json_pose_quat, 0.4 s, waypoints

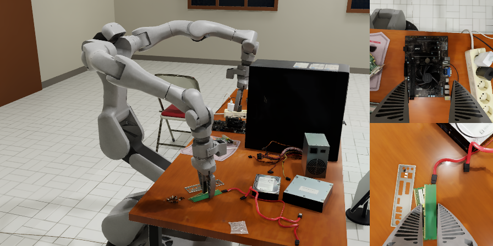R 574 -341 18, 5 18 -98, 80 -60 -7, 34. L 497 447 125, -15 -1 -99, -6 100 0, 102. Camera 970 -1662 807, -33 88 -34, 94 35 0
{"right": {"position": [0.574, -0.341, 0.018], "rotation": [0.070, -0.893, -0.441, -0.061], "gripper": 0.034}, "left": {"position": [0.497, 0.447, 0.125], "rotation": [0.073, 0.031, -0.997, 0.004], "gripper": 0.102}}

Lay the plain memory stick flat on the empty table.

{"right": {"position": [0.574, -0.342, 0.017], "rotation": [0.069, -0.891, -0.444, -0.061], "gripper": 0.023}, "left": {"gripper": 0.103}}
